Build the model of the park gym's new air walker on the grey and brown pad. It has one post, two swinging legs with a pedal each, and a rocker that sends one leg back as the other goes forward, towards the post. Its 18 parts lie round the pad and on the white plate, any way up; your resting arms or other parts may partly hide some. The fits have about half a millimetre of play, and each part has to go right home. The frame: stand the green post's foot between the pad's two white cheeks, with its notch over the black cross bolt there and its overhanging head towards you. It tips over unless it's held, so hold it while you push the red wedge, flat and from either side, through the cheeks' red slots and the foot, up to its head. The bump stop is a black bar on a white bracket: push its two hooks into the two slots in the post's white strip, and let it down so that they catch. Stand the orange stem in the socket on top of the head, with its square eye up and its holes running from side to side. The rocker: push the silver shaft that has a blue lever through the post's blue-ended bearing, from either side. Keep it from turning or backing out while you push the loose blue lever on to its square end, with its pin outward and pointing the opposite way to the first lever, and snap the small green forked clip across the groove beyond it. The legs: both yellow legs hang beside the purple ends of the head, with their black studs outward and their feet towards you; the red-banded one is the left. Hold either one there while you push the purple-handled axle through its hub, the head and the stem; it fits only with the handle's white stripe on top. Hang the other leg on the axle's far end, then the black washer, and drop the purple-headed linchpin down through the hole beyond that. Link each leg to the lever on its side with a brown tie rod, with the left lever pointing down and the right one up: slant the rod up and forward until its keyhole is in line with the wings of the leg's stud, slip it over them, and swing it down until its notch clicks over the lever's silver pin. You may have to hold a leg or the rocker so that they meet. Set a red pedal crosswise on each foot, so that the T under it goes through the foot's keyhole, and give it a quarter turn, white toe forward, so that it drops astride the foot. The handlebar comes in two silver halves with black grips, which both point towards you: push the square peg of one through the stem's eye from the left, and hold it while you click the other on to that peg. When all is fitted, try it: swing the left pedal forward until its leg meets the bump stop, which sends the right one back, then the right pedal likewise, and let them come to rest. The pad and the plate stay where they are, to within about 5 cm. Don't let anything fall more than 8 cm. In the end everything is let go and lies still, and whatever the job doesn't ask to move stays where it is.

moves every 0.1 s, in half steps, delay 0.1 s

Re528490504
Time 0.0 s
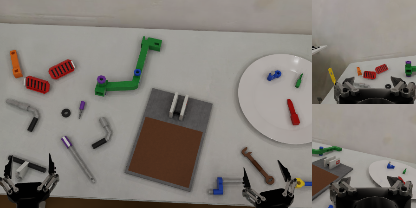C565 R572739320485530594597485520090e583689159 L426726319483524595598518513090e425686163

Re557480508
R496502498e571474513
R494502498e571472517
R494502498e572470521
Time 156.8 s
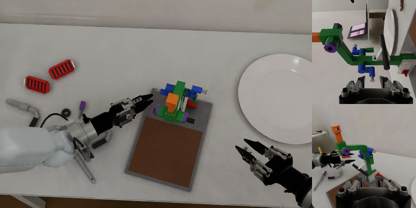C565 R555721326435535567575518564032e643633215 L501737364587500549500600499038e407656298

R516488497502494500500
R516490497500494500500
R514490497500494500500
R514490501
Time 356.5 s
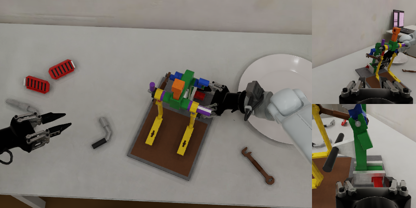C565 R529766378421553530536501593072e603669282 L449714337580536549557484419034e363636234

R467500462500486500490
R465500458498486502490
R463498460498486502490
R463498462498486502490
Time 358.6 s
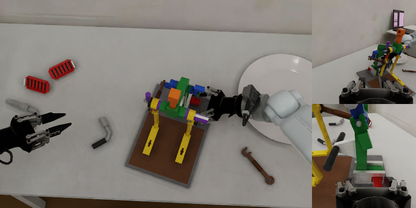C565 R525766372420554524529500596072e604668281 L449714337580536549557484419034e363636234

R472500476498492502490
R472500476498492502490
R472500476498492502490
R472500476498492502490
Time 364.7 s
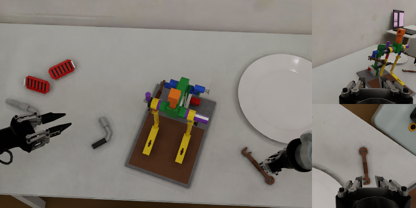C565 R581756324483596520415496447033e636624251 L449714337580536549557484419034e363636234

R509494491504488494500
R511494491502488494500e493470509
R508492495500492496500e489466517
R506494502500496496500
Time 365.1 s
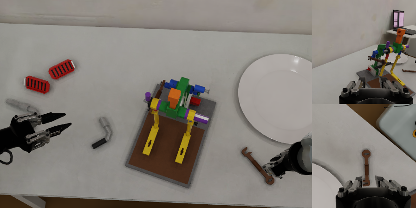C565 R583755322485597521420500440033e636621250 L449714337580536549557484419034e363636234

R500496504
hold
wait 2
R500516500
R500532500
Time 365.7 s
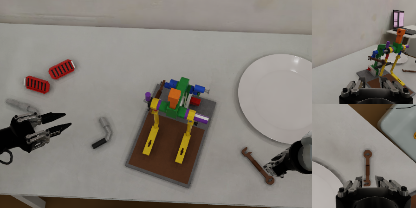C565 R583755322486597521420501439033e635619252 L449714337580536549557484419034e363636234

R504550496
R504552496e481506543
R504546496498500496500e479504541
R506538496498500496495
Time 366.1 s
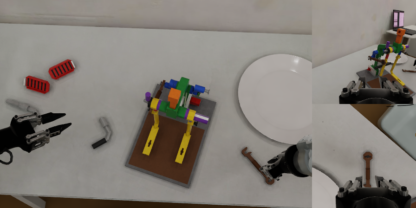C565 R583763322486597521420501440033e633621258 L449714337580536549557484419034e363636234

R498530500498500498495
R500526502
R498520504
R500512502
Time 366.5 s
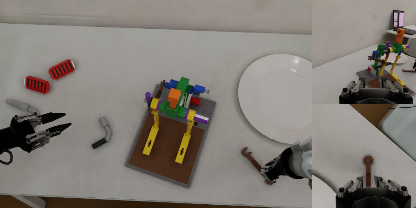C565 R583769322487597520420502440029e631622262 L449714337580536549557484419034e363636234

R500510502
R498512504
R498516504
R498516504
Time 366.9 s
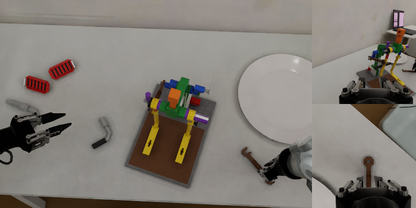C565 R582771323487597520420502440028e630623264 L449714337580536549557484419034e363636234

R500508504
hold
hold
hold
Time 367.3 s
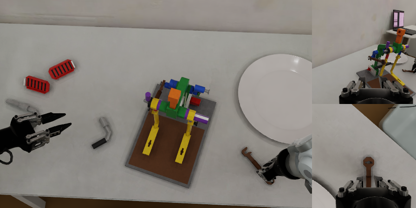C565 R582772323487597520420502440028e629624265 L449714337580536549557484419034e363636234

R500500502502500500471
R500502500500500500471
R500502498500500500482
R500502498500500500488
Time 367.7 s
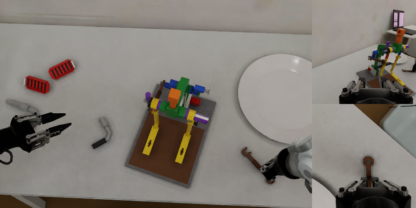C565 R582772323487597520420502440012e629624265 L449714337580536549557484419034e363636234

R500502498500500500488
R500500498500500500488
R500488498
R500476498
R500458504
R500448504
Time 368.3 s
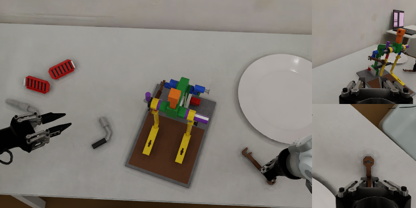C565 R582770322487597520420502440012e630623263 L449714337580536549557484419034e363636234

R500452506
R500460506
R500476504
R500490504e496486502
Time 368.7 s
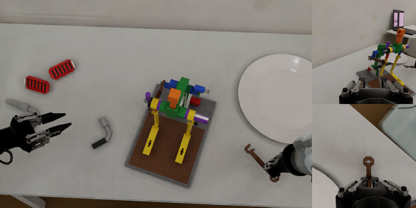C565 R582762323487597520420502440012e632619259 L449714337580536549557484419034e363636234

Re494490506
hold
R498496504
R500496504
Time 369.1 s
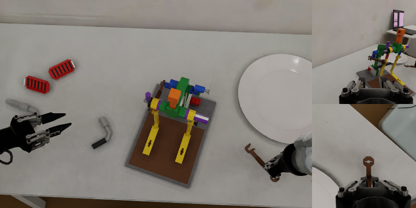C565 R582762323487597520420502440012e632618260 L449714337580536549557484419034e363636234

R500498504
hold
hold
hold
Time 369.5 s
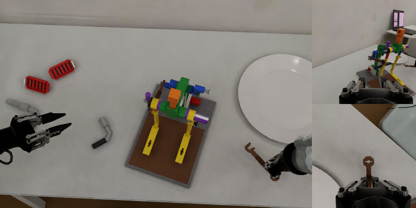C565 R582761323487597520420502440012e632618259 L449714337580536549557484419034e363636234

hold
R488496507503500508490
R479492513505498516490
R471486522510498525490
R464482528512498531490
R464480528514498535490
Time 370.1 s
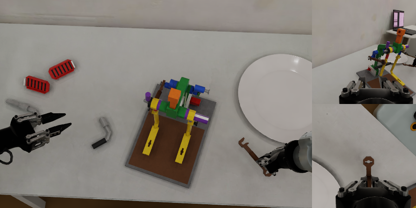C565 R576759327473593525422494438012e633619257 L449714337580536549557484419034e363636234

R462478529514498535490
R466476524514498535490
R463472522514496535490
R467472520514496535490
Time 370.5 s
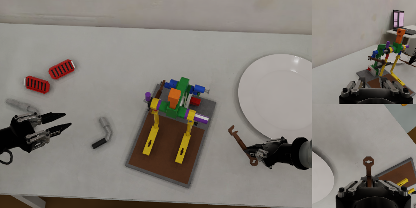C565 R566753333449579533427481434012e635624254 L449714337580536549557484419034e363636234

R467472520516496535490
R467470516516496535490
R467470514514496535490
R463470514514496535490
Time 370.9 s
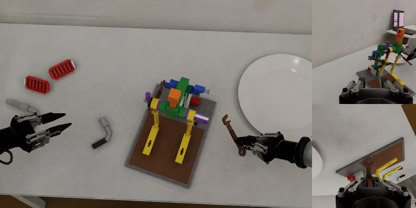C565 R558745337429558539436471428012e635630254 L449714337580536549557484419034e363636234

R463470514516494533490
R461470511516494533490
R461468513516496533490
R459468511516496533490
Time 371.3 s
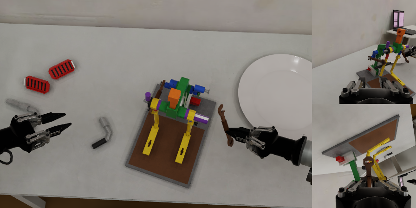C565 R550736341416533543447466422012e633638258 L449714337580536549557484419034e363636234

R458468509516496535490e483574511
R458470509518496535490e480582505
R462470508518498535490
R462472506516498533490
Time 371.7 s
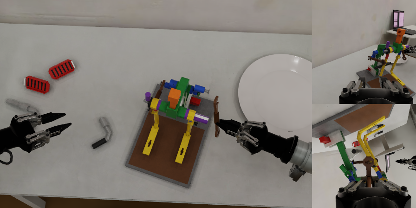C565 R542727344410505543458465416012e629651261 L449714337580536549557484419034e363636234

R460472507516498531490
R468482502514498523490e475572492
R478492499511500517490e483566479
R494498500505502510490
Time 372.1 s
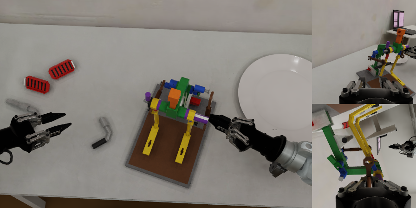C565 R535721345410483540467468411012e624663262 L449714337580536549557484419034e363636234

hold
hold
hold
hold
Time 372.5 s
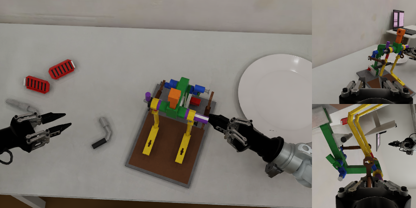C565 R535721345411480541467468411012e623667261 L449714337580536549557484419034e363636234

R494502502500502500490
R488502503502504500490
R484500501e499522482
R484498503
R494498504
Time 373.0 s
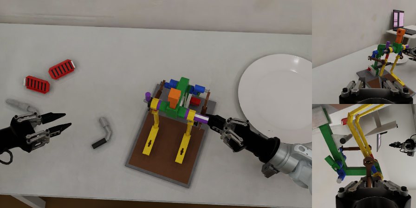C565 R532721345411480542465469411012e623669259 L449714337580536549557484419034e363636234

R490498503
R486498505e497522484
R488498503e497526478
R496498502
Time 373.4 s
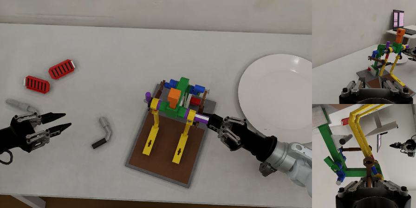C565 R531721346411480541466469411012e623671258 L449714337580536549557484419034e363636234

R498500500
hold
hold
hold
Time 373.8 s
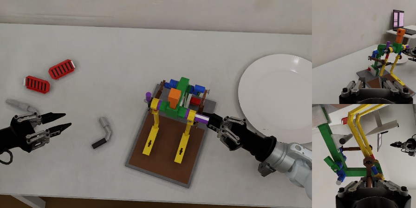C565 R531721346412480542465469412012e622673256 L449714337580536549557484419034e363636234

hold
hold
hold
R496500502
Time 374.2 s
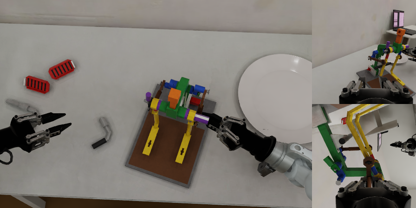C565 R530721346412480542465469412012e622673256 L449714337580536549557484419034e363636234

R490500503
R492500503
Re496512494
Re497512492
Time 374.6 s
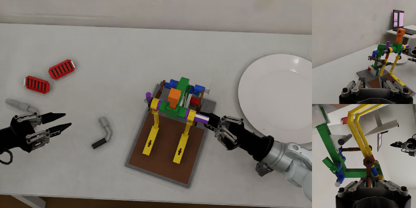C565 R529721346411480542465469412012e622674256 L449714337580536549557484419034e363636234

hold
hold
hold
hold
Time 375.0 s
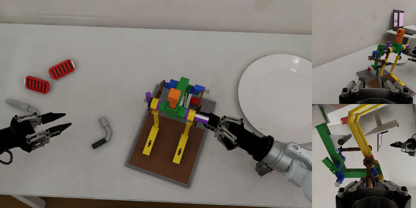C565 R529721347412480542465468412012e622675255 L449714337580536549557484419034e363636234

hold
R502500502496500502490
R502502502490500505490
R500502500486500505490
R500502498484500505490e505508480
